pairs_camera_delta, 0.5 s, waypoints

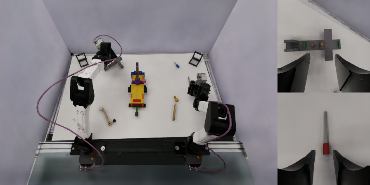R 369 -34 1062, 6 -57 82, 100 5 -4, 36. L -202 -252 1112, -11 -41 90, 84 -52 -14, 51. Camera 961, -1 -51 -86

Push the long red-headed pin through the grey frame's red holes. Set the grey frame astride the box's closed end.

R: position x=+0 y=+0 z=+0 grip=+1 | L: position x=-2 y=+13 z=+20 rotation rx=-3.0 ry=+0.7 rz=-0.6 grip=+1
